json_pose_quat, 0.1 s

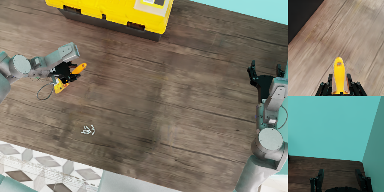R 576 -238 255, 95 12 -27, 12 -99 0, 70. L 436 364 123, 32 -47 -83, -82 -57 0, 30. Camera 167 43 1325, 20 5 -98, 26 -97 0
{"right": {"position": [0.576, -0.238, 0.255], "rotation": [0.036, -0.797, -0.049, -0.601], "gripper": 0.070}, "left": {"position": [0.436, 0.364, 0.123], "rotation": [0.138, 0.846, -0.444, 0.261], "gripper": 0.030}}

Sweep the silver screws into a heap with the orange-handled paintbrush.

{"left": {"position": [0.438, 0.361, 0.122], "rotation": [0.134, 0.850, -0.441, 0.256], "gripper": 0.000}}
